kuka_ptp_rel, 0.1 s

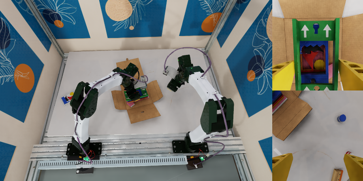R joints 8 89 71 -46 -6 -49, 366 -238 144, 42 16 -90, 79 -56 27, 87. L joints -37 117 90 -49 14 36, 329 4 69, 4 -34 -94, -97 -25 4, 71. Camera -170 -9 956, 50 1 -86, -2 -100 -2

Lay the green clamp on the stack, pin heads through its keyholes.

R: GRIP(87.5)
L: PTP_REL {A1 0.01, A2 0.22, A3 -0.35, A4 0.62, A5 0.01, A6 -0.02}
L: GRIP(60.5)
